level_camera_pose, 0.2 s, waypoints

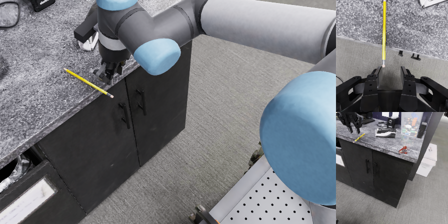R -138 716 558, -16 98 10, 54 0 84, 34. Camera 798, 0 85 53, 100 0 0
R465679390484598510554500584034

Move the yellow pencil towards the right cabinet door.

R465680389485598510554500584034
